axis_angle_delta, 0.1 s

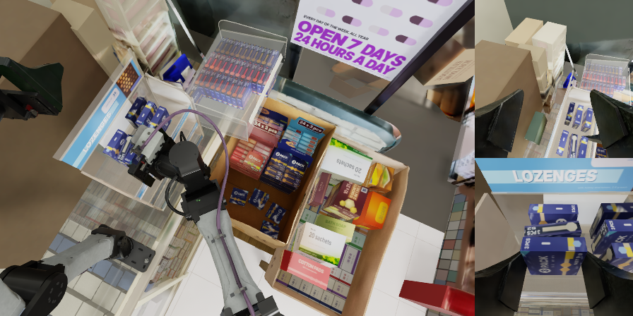R 248 222 592, -1 99 -13, 100 1 -2, 68. L 256 315 875, 94 33 -8, 34 -94 0, 87. Camera 159 -87 1228, 27 13 -95, 43 -90 0

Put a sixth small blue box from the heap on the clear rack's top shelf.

right position: 0.0 0.0 0.3; rotation: 0.60 -0.64 0.48 0.9; gripper: 6.4
left position: 0.0 0.0 0.0; rotation: 0.58 -0.50 -0.65 0.1
